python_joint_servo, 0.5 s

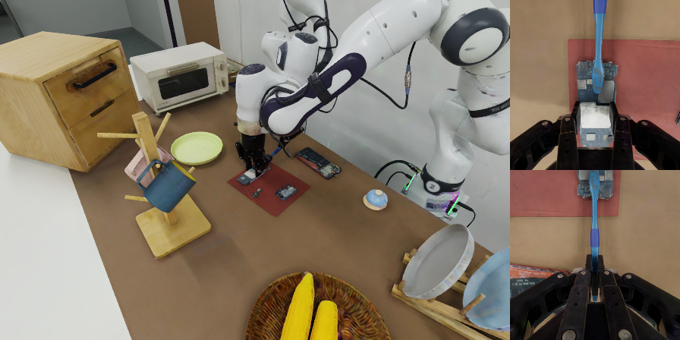R joints 23 -4 25 -143 -11 147 49, 347 -13 48, 23 3 -97, 17 -99 1, 9. L joints -16 24 -28 -111 13 131 122, 489 10 14, 0 0 -100, -19 98 0, 39. Camera 898 574 638, -44 -60 -67, -80 59 0
right.servo_j([0.400, -0.069, 0.431, -2.496, -0.188, 2.573, 0.858])
right.gripper.move(0.009)
left.servo_j([-0.283, 0.416, -0.483, -1.937, 0.229, 2.284, 2.134])
left.gripper.move(0.039)

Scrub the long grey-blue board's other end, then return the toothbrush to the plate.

right.servo_j([0.396, -0.055, 0.428, -2.502, -0.198, 2.601, 0.842])
right.gripper.move(0.000)
left.servo_j([-0.285, 0.421, -0.482, -1.938, 0.240, 2.288, 2.147])
left.gripper.move(0.000)
